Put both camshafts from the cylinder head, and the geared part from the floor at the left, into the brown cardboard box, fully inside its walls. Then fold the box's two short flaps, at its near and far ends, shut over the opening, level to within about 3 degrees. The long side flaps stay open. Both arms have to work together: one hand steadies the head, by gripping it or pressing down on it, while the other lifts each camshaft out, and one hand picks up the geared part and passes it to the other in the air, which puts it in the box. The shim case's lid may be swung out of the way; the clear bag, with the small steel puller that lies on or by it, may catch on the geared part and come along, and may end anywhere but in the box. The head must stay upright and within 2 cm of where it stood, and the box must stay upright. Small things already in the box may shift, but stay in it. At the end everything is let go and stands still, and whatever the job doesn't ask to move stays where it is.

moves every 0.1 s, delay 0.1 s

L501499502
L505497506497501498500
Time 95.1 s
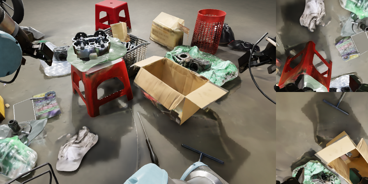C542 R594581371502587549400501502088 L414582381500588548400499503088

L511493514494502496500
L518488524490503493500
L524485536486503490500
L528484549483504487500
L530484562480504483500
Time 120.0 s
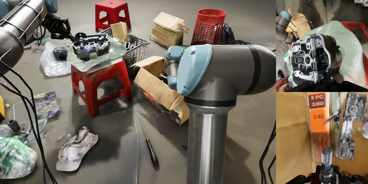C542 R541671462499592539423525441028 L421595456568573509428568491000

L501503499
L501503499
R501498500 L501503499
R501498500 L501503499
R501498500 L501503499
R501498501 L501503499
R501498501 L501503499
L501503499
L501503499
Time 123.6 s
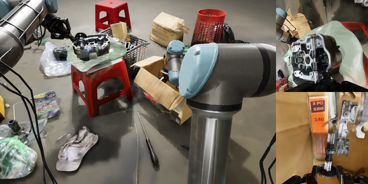C542 R541660458500593538423524440042 L421595456568573509428568491000

R500428484501501501500 L501503499
R497426482501502502500 L501503499
R490421478502504504500 L501503499
R483416474502506506500 L501503499
R484435478502505505500 L501503499
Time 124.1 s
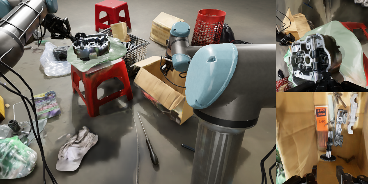C542 R540638453499592538422523442042 L421595456568573509428568491000

R477436475502507506500 L501503499
R472436472502508508500 L501503499
R465431468503510509500 L501503499
R460427465503512511500 L501503499
R468442472503509509500 L501503499
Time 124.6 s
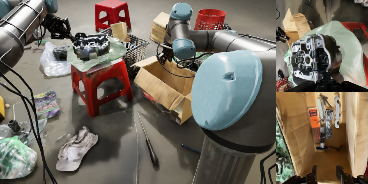C542 R533618445496591540416519449042 L421595456568573509428568491000

R467442471503510509500 L501503499
R467440470503510509500 L501503499
R469444472502509508500 L501503499
R471448474502509508500 L501503499
R479462481501506506500 L501503499
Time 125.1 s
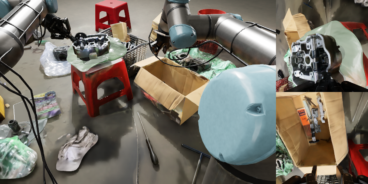C542 R523600436492590543410512458042 L421595456568573509428568491000

R486475488501504504500 L501503499
R492485493501502502500 L501503499
R496492496 L501503499
R498495498 L501503499
R499497499 L501503499
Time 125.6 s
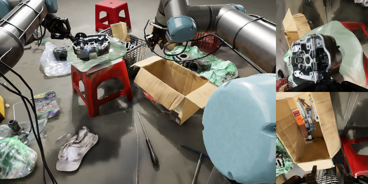C542 R519593433490589544408508462042 L421595456568573509428568491000

R500498499 L501503499
L501503499
L501503499
L501503499
L501503499
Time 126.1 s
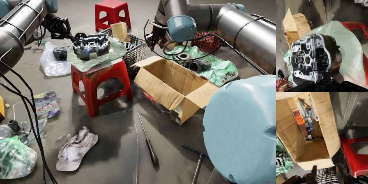C542 R519592432490589545408508462042 L421595456568573509428568491000

R496499503 L501503499
R482495511500501501500 L501503499
R461490521501502501500 L501503499
R435485532501503502500 L501503499
R407482540502504503500 L501503499
R381481542503504504500 L501503499
R401486533502504503500 L501503499
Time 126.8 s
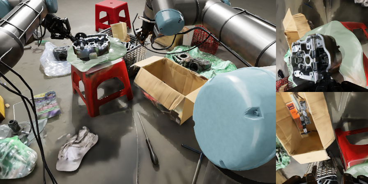C542 R505588439489588546407508464042 L421595456568573509428568491000

R385489528503504504500 L501503499
R373492521503504504500 L501503499
R397495514503503503500 L501503499
R384498507503503504500 L501503499
R381502499504504505500 L501503499
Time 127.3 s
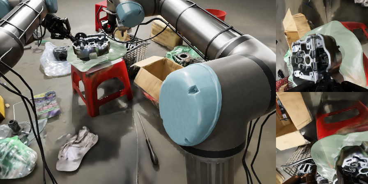C542 R471584447488586550405505468042 L421595456568573509428568491000

R377504492504504506500 L501503499
R386506487503504506500 L501503499
R410507487502503504500 L501503499
R439506489501502503500 L501503499
R464505493 L501503499
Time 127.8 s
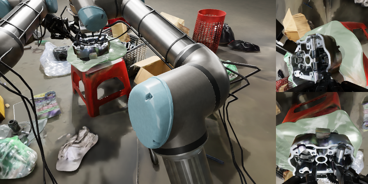C542 R438584444485583553404501472042 L421595456568573509428568491000

R481504496 L501503499
R491504498 L501503499
R495503500 L501503499
R498503500 L501503499
R500502501 L501503499
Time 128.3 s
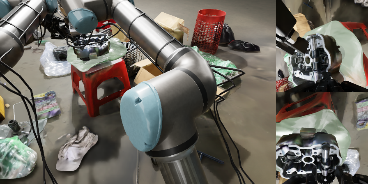C542 R431585443485583554404500473042 L421595456568573509428568491000

L501503499
L501503499
L501503499
L501503499
R501504503 L501503499
R500508506500499500500 L501503499
R498511509 L501503499
R497514511 L501503499
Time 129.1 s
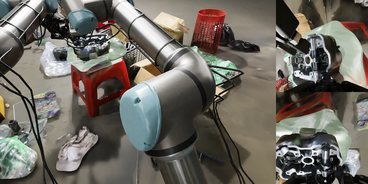C542 R431586443485583553404500473042 L421595456568573509428568491000

R497517512 L501503499
R497517512 L501503499
R496517512500499500500 L501503499
R496517512 L501503499
R496515511 L501503499
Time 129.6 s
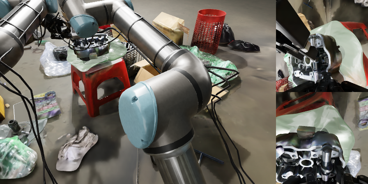C542 R430591447484583553404500472042 L421595456568573509428568491000

R497513510 L501503499
R497511508 L501503499
R498509506 L501503499
R498506504501500500460 L501503499
R499503503501500500460 L501503499
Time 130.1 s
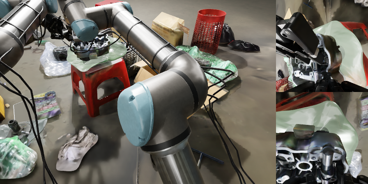C542 R429595449484583553404500471042 L421595456568573509428568491000

R499502502501500500460 L501503499
R500502501 L501503499
R500501501500500500467 L501503499
R500501500500500500473 L500503499
R500501500499500500473 L500503499
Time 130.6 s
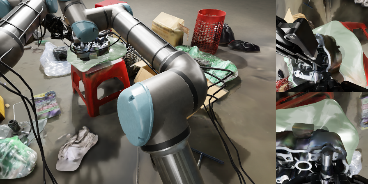C542 R429595450484583554404500471028 L421595456568573509428569491000

R500501500499500500473 L500503499
L500503499
L500503499
L500503499
L500503499
R500490500 L500503499
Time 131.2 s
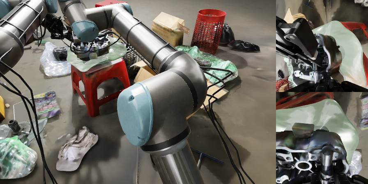C542 R429595450484583553404500471028 L421595456568573509428569491000

R500480500 L501503499
R501468499 L501503499
R502457499 L500503499
R510451494 L500503499
R518448490 L500503499
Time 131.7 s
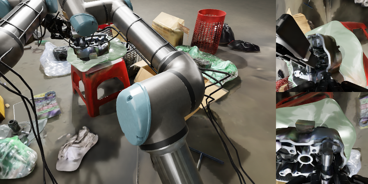C542 R429590450484583553404500471028 L421595456568573509428569491000

R532445483 L500503499
R544441476 L500503499
R546444475 L501503499
R543453476 L501503499
R531466482 L501503499
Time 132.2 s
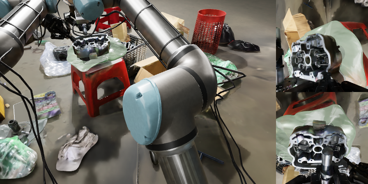C542 R439575446484583553404500471028 L421595456568573509428569491000

R520477488 L500503499
R511486492 L500503499
R506491495 L500503499
R503494497 L500503499
R501497499 L500503499
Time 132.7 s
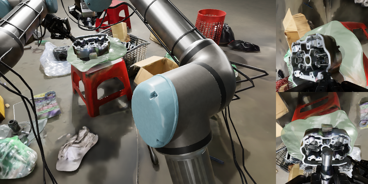C542 R445568442484583553404500471028 L421595456568573509428569491000

L501503499
R498501501 L501503499
R498502501 L501503499
R498502501 L500503499
R498502501 L500503499
R498502501 L500503499
R498502501 L501503499
L501503499
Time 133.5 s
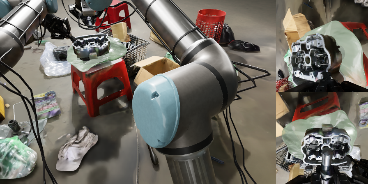C542 R445567442484583553404500471028 L421595456568573509428569491000

L501503499
L500503499
L500503499
L500503499
R505502501 L501503499
R516507506498498498490 L501503499
R534516512496495496490 L501503499
R556524519493492494490 L501503499
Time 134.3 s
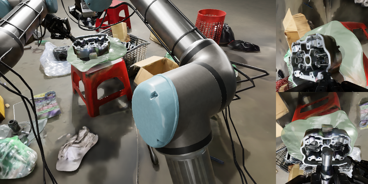C542 R446569442484584552404500471028 L421595456568573509428569491000

R578534524489489492490 L500503499
R598544526486487492490 L500503499
R615550524483484493490 L500503499
R593540517487487495490 L500503499
R602542512486486497490 L501503499
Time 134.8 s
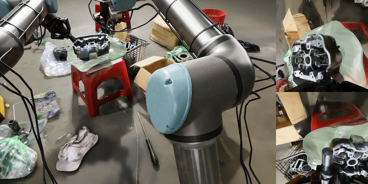C542 R469580450486590541409504460028 L421595456568573509428569491000

R609544506485485500490 L501503499
R622548500484483502490 L501503499
R598538498487486503490 L501503499
R601538491488485505490 L500503499
R600537485489485508490 L500503499
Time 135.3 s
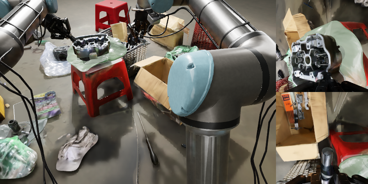C542 R501593453482595524416498446028 L421595456568573509428569491000

R604537480490485510490 L500503499
R603536475491486513490 L501503499
R595532473493487514490 L501503499
R582526473496489513490 L501503499
R565520476498492512490 L501503499
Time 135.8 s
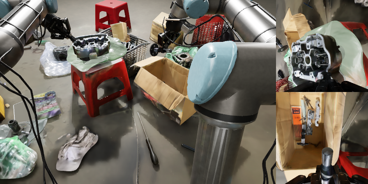C542 R531605448470595510426483435028 L421595456568573509428569491000

R547513482499494509490 L500503499
R530508488500497506490 L500503499
R517504493500498504490 L500503499
R509501496 L501503499
R504500497 L501503499
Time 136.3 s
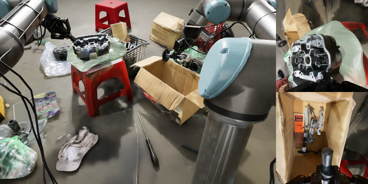C542 R545609443461592506432476431028 L421595456568573509428569491000

R502499498 L501503499
R501499499 L501503499
L500503499
L500503499
L500503499
L501503499
L501503499
R498508503 L501503499
R494530511 L500503499
R487562522 L500503499
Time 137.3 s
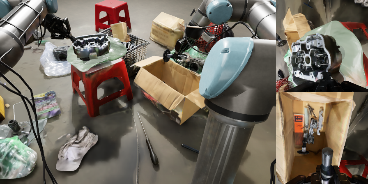C542 R545609443460592506433476430028 L421595456568573509428569491000

R477598530 L500503499
R469627532 L501503499
R473606524 L501503499
R468616518 L501503499
R467616511 L501503499
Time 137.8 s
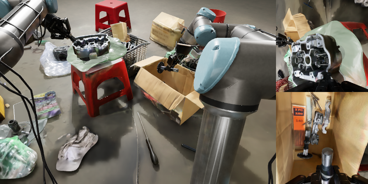C542 R539635451460592507432476430028 L421595456568573509428569491000

R466613505 L500503499
R471596501 L500503499
R479567499 L500503499
R487542498 L501503499
R493523499 L501503499
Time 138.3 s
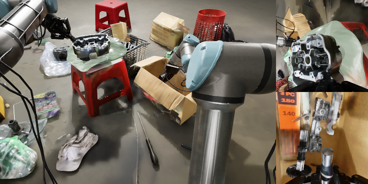C542 R531664452460592506432476430028 L421595456568573509428569491000

R496513499 L501503499
R498507499 L501503499
R498505499 L501503499
R499503499 L500503499
R499502500 L500503499
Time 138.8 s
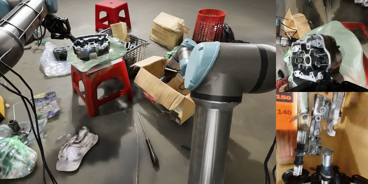C542 R530668452460592506432476430028 L421595456568573509428569491000

L500503499
L501503499
L501503499
L501503499
L501503499
L500503499
L500503499
R500503500 L500503499
R500507500 L501503499
R500510500 L501503499
R500513500 L501503499
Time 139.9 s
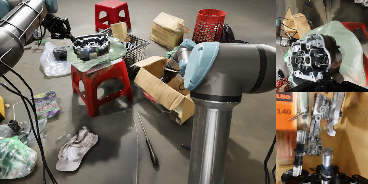C542 R529669452461592506433476430028 L421595456568573509428569491000

R500513499 L501503499
R500512499 L500503499
R500509499 L500503499
R500506499 L500503499
R500504499500500500514 L500503499
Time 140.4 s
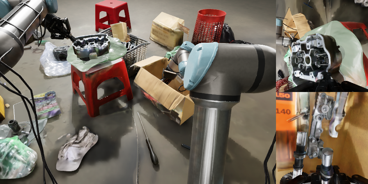C542 R529672452461592506433476430028 L421595456568573509428569491000

R500503499500500500514 L501503499
R500502499500500500514 L501503499
R500502499500500500514 L501503499
R500501499500500500514 L501503499
L500503499
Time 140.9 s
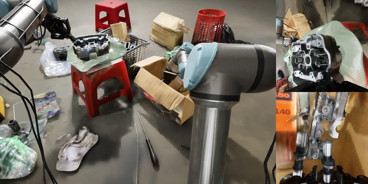C542 R529673452461592506433476430041 L421595456568573509428569491000

L500503499
L500503499
L501503499
L501503499
L501503499
L500503499
R503486500 L500503499
R506473499 L500503499
R511450498 L501503499
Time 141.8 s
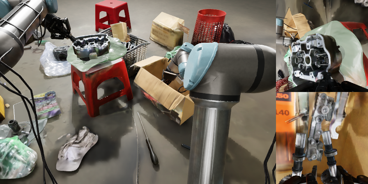C542 R529673452461592506433475430041 L421595456568573509428569491000

R515432497 L501503499
R518419496 L501503499
R519412495 L500503499
R515430496 L500503499
R512429490499502501500 L500503499
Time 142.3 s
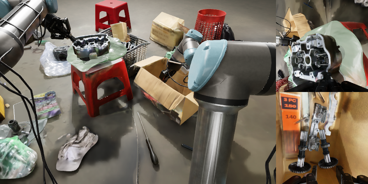C542 R534654451461592506433475430041 L421595456568573509428569491000

R509427485498503502500 L501503499
R503423474496507504500 L501503499
R497420465494510506500 L501503499
R490422454491513508505 L501503499
R490441462493511506505 L500503499
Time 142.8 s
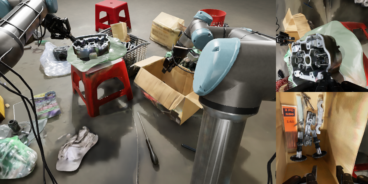C542 R535632445458591505430471434041 L421595456568573509428569491000

R486444457491512507505 L500503499
R483445453491513508507 L500503499
R480442446489515509505 L501503499
R477438441488516510500 L501503499
R476435438488517511500 L501503499
